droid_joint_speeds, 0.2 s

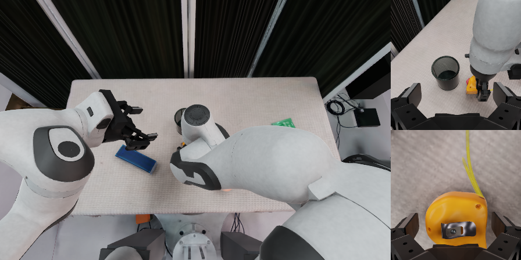R joints 28 24 4 -134 -4 158 136, 435 29 21, 0 0 -100, -56 83 0, 85. L joints -12 -32 13 -160 -54 144 52, 426 169 291, 40 -58 -71, -83 -56 -1, 85. Camera 199 35 847, 36 -1 -93, 4 -100 3

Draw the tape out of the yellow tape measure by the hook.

[-0.02, -0.14, 0.02, -0.02, 0.02, -0.12, -0.02, 0.00, 0.00, 0.00, 0.00, 0.00, 0.00, 0.00, 0.00, 0.00]
